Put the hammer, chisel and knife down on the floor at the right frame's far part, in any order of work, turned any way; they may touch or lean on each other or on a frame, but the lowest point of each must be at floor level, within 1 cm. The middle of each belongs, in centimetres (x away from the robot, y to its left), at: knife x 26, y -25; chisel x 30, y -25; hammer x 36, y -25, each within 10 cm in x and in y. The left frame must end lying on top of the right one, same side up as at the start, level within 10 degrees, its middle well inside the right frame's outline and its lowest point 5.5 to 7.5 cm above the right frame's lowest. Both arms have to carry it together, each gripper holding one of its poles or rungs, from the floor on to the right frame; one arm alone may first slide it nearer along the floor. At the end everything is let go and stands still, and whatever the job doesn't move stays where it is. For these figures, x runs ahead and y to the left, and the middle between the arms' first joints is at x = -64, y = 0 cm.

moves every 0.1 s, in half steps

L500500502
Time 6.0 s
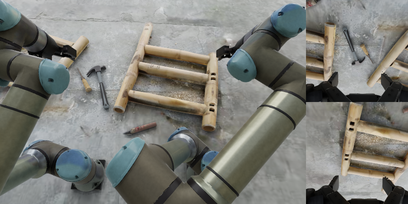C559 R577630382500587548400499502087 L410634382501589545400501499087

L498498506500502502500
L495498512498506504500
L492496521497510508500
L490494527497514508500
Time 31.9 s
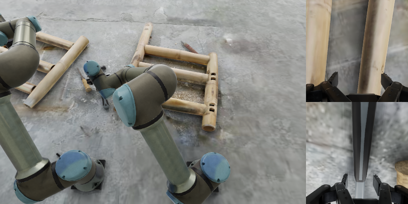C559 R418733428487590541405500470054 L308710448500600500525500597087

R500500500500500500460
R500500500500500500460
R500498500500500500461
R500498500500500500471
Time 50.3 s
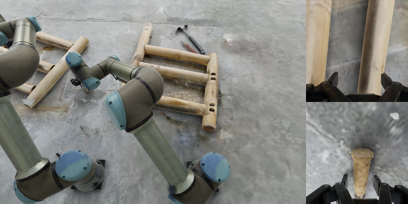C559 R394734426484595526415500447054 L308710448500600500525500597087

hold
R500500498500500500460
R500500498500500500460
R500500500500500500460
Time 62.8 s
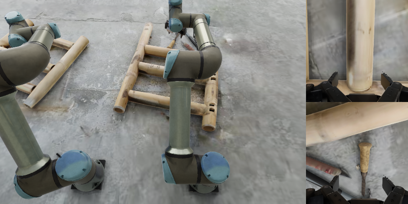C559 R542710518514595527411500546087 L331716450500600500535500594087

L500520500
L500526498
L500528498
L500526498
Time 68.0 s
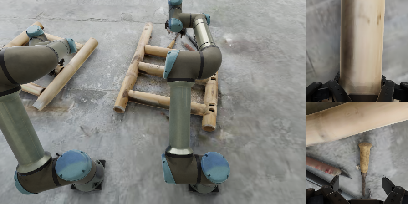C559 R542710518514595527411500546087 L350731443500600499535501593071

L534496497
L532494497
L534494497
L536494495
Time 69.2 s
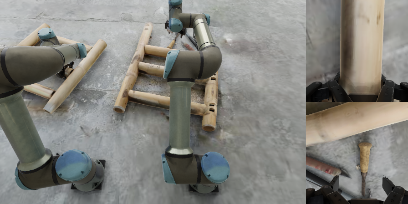C559 R542710518514595527411500546087 L366730439500600499536501593071

L526504498
L520506500
L516504501
L508502503
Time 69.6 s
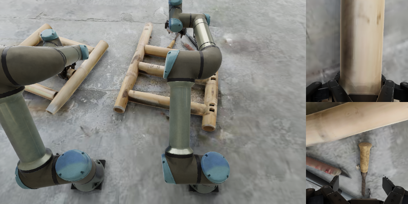C559 R542710518514595527411500546087 L369732438500600499535501594071

L506502502
L506502502502500498516
L506502502502500498516
L506500504500500498516
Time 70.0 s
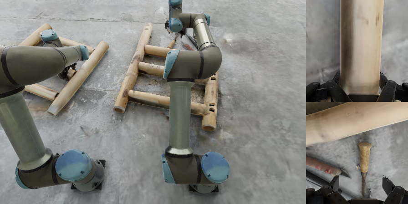C559 R542710518514595527411500546087 L369732438500600500535500594081

L502500502500500500512
hold
hold
hold
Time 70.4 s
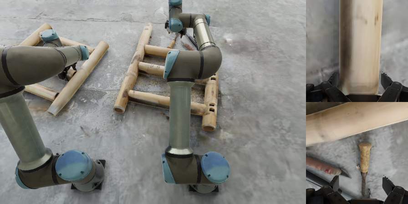C559 R542710518514595527411500546087 L370732439500600500535500594087

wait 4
L500488500
L500476500
L500464502
L498466504
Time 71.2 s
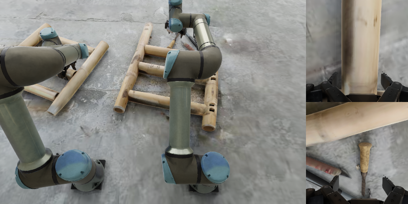C559 R542710518514595527411500546087 L370728438500600499535500594087

L498466504
L498466502
L500462502
L500462502
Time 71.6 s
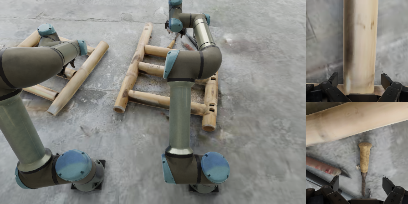C559 R542710518514595527411500546087 L370723438500600499535500594087

L498470502
L498470502
L498468502
L498460504
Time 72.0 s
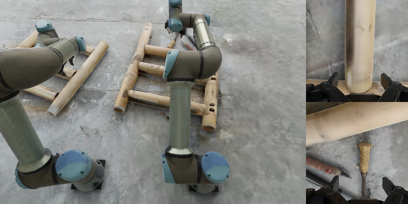C559 R542710518514595527411500546087 L370718438500600499535500594087

L498462504
L500474502
L500486502
L498494502
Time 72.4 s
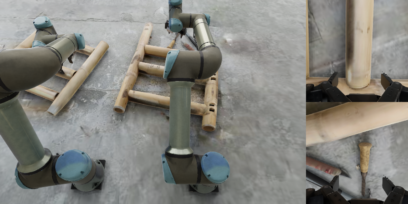C559 R542710518514595527411500546087 L370714439500600500535500594087

L498496502
L498496502
L494496506502498500500
L479494520502490500500
L455492540504478498500
L426494558506464496500
L401494572508454495500
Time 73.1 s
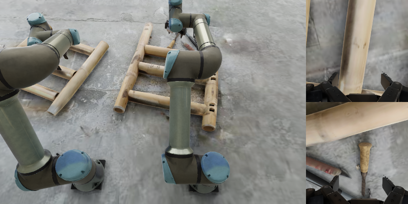C559 R542710518514595527411500546087 L360712447502600503520497598087

L380494580508446493500
L358496579509440491500
L337498573511434491500
L320502564511430491500
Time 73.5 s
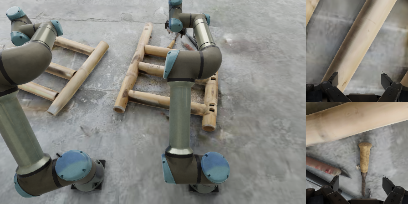C559 R542710518514595527411500546087 L334711461504599511481490598087

L309504551511428489500
L304510533511430487500
L302512514511430487500
L309516497511432489500
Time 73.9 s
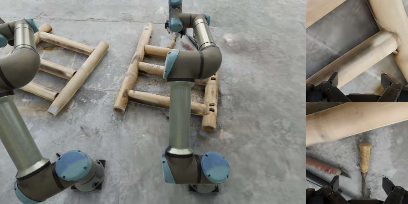C559 R542710518514595527411500546087 L302712467504598519444487582087

L322516484511436489500
L339518473511444489500
L361516467509452489500
L387516465507460491500
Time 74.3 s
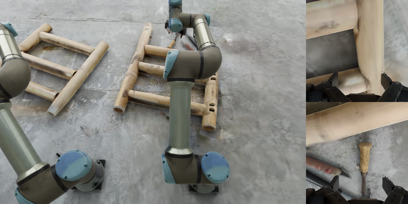C559 R542710518514595527411500546087 L269714462502596528415487551087

L415514471506470494500
L450510480504482496500
L479506490502492498500
L496504496
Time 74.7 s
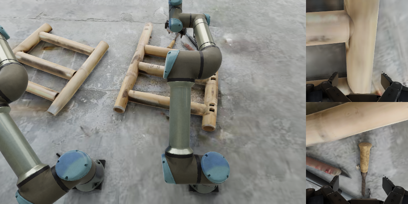C559 R542710518514595527411500546087 L261716459501595530410488541087

L498504498
hold
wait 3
R462500497
R363504487498498504500
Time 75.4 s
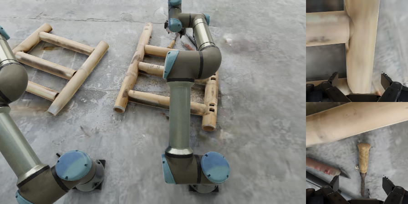C559 R538710518514595527411499546087 L260716459501595530410488541087

R222510462497494510500
R279508465499494510500
R220510430497492512500
R143514378495492514500
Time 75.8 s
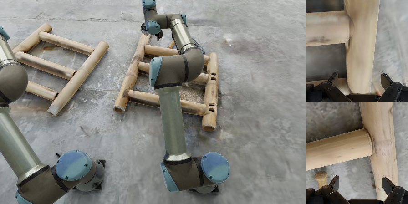C559 R490712508506596526410494542087 L260716459501595530410488541087

R184508390495492510500
R194514354493492511500
R176512309491492511500
R218512328493492509500
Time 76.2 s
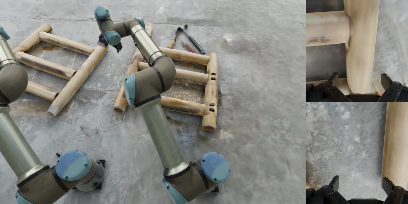C559 R427715478497598521408489538087 L260716459501595530410488541087

R278510331492494507500
R313508336492494505500
R336508356494496504500
R420504424
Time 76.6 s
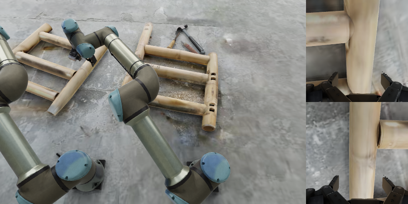C559 R397716453494598517407488536087 L260716459501595530410488541087

R474502474
R478498480
hold
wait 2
R500508500 L498508500
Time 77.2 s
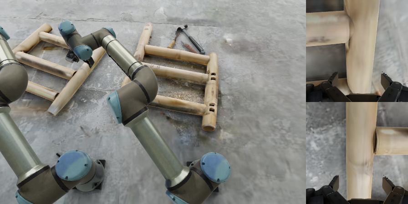C559 R394716450494598518408488536087 L260716459501595530410488541087

R498516502 L498514500
R498522504 L496520500
R498522504498498500500 L498520500
R498520504 L498524500
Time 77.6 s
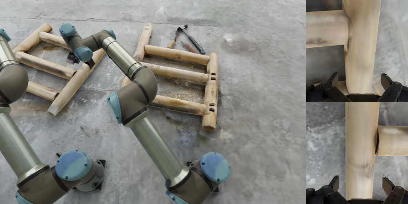C559 R394720450494598517407488536087 L260719459501595530410488541087

R498520502 L498522500
R498520502 L498526500
R498522502 L498524500
R498524502 L500524500
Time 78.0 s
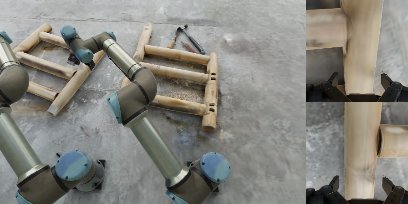C559 R393723451494598517407488535087 L259723459501595530410488541087

R498522500 L500522500
R498520500 L498524500
R498522500 L498524500
R498522500 L498524500
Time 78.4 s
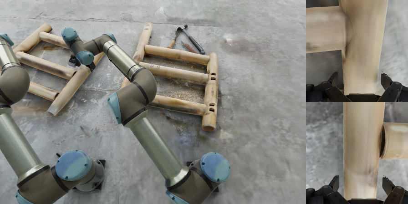C559 R393727451494598517407488535087 L259727460501595530410488541087

R498522500 L498520500
R496522500 L498524500
R496524500 L498524500
R496522500 L498522500
